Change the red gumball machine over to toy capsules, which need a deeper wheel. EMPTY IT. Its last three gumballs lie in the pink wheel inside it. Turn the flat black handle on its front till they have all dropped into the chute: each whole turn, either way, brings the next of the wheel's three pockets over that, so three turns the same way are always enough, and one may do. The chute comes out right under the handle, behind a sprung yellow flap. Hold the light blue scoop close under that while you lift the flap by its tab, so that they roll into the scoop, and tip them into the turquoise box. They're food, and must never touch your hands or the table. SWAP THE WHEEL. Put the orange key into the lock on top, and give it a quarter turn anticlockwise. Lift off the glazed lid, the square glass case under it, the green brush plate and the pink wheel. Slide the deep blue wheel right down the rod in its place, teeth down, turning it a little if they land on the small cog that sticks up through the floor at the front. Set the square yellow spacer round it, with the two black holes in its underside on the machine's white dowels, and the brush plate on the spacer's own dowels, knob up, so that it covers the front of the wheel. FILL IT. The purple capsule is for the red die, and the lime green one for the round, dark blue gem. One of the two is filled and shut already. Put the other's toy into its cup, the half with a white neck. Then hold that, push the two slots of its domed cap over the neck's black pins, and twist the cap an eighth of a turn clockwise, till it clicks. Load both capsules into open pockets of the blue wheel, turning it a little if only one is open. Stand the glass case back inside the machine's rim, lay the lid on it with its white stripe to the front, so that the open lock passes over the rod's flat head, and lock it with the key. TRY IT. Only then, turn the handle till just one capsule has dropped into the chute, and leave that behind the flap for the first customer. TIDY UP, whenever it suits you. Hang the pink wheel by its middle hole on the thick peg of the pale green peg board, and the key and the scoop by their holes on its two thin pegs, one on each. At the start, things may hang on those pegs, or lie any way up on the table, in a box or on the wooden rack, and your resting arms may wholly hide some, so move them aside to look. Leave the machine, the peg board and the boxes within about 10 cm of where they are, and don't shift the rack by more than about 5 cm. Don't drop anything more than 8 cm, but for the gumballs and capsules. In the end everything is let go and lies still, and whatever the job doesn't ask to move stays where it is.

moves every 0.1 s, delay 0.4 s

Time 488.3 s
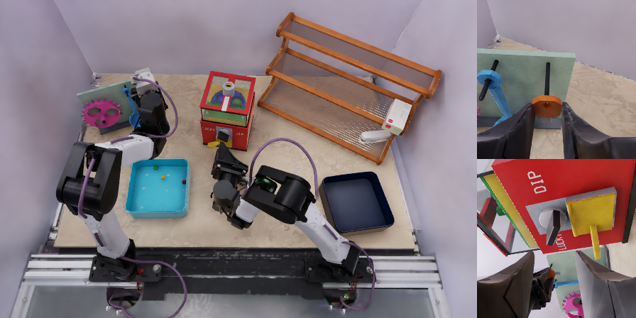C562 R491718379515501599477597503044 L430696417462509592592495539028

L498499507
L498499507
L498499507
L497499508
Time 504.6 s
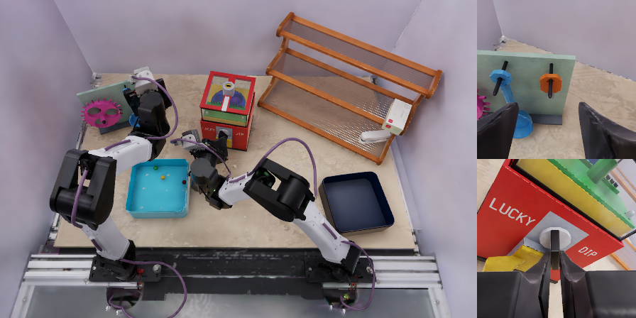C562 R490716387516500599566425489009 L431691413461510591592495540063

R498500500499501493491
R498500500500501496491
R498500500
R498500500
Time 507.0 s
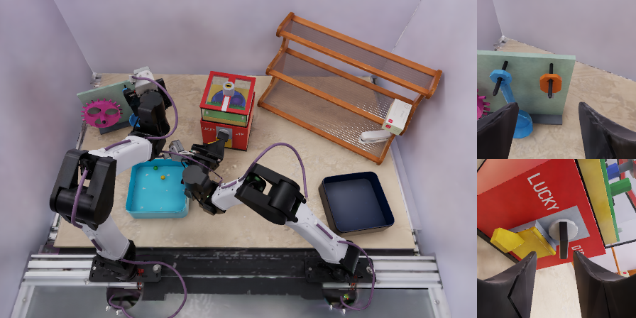C562 R486718381515501599541409495039 L431691413461510591592495540063

R512499499500503501500
R511500499499503499500
R511500499
R509498500
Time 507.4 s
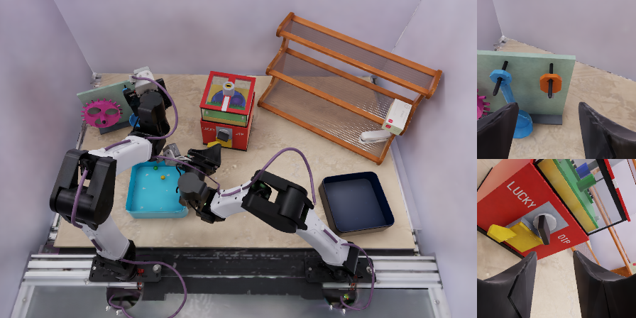C562 R484709374514499599555417492039 L431691413461510591592495540063

R506496501
R503493501
R501494501
R500497500
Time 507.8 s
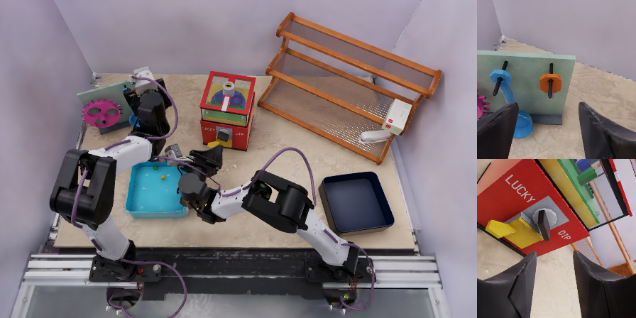C562 R486710374516500599554416492039 L431691413461510591592495540063

hold
R499502500
R499502500
R500502500
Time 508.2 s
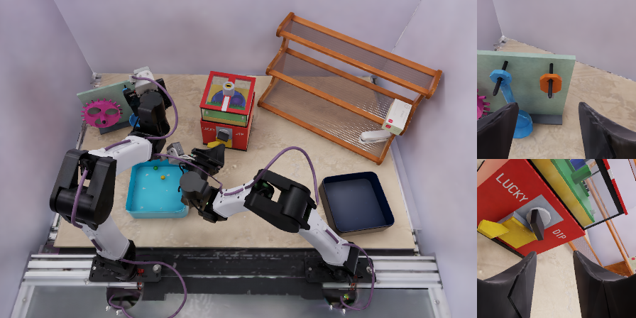C562 R487708374517500599555417490039 L431691413461510591592495540063

R499502500
R499502500
hold
hold
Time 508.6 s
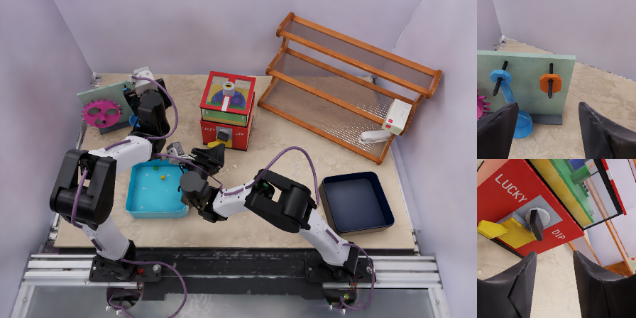C562 R487708374517500599555417491039 L431691413461510591592495540063

hold
hold
hold
hold
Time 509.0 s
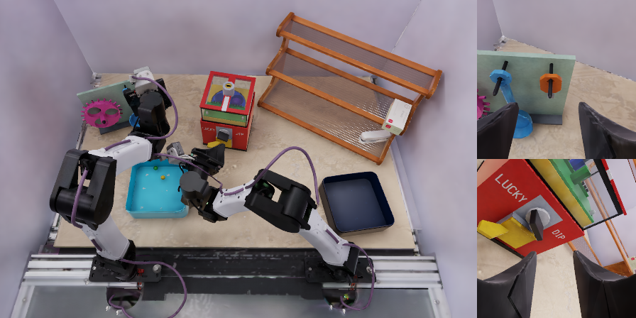C562 R487708374517500599555417491039 L431691413461510591592495540063

hold
hold
hold
hold
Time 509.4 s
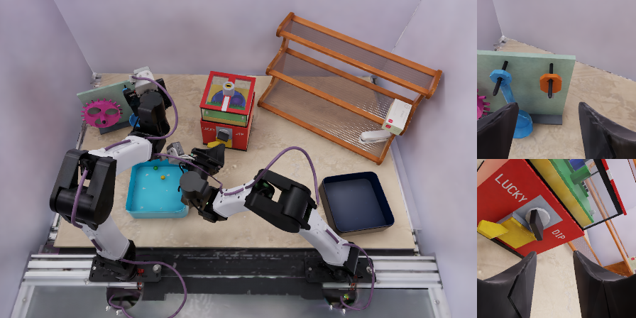C562 R487708374517500599555417491039 L431691413461510591592495540063

hold
hold
hold
hold
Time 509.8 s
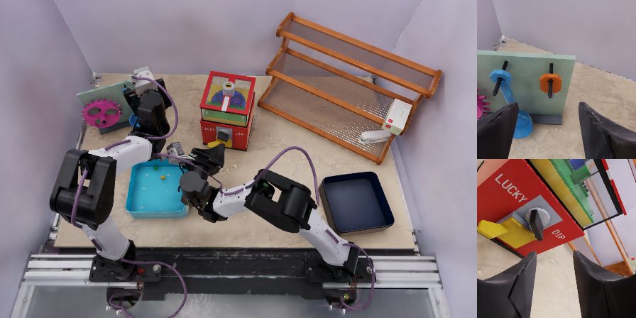C562 R487708374517500599555417491039 L431691413461510591592495540063

done
